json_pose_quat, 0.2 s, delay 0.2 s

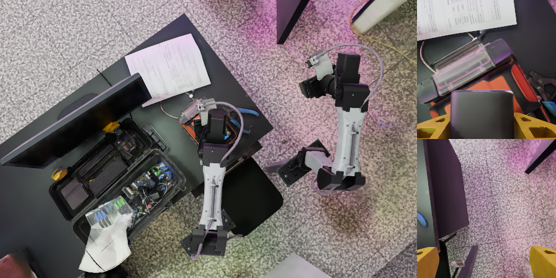R 228 -361 273, 48 -6 -87, -12 -99 0, 64. L 338 -8 191, 55 -18 -81, -40 -91 -7, 38. Camera 168 108 1429, 9 -7 -99, -59 -81 0
{"right": {"position": [0.228, -0.361, 0.273], "rotation": [0.013, 0.966, -0.059, 0.250], "gripper": 0.064}, "left": {"position": [0.338, -0.008, 0.191], "rotation": [0.031, 0.930, -0.205, 0.304], "gripper": 0.038}}

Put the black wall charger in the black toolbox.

{"right": {"gripper": 0.063}, "left": {"position": [0.316, 0.055, 0.188], "rotation": [0.052, 0.888, -0.347, 0.295], "gripper": 0.031}}
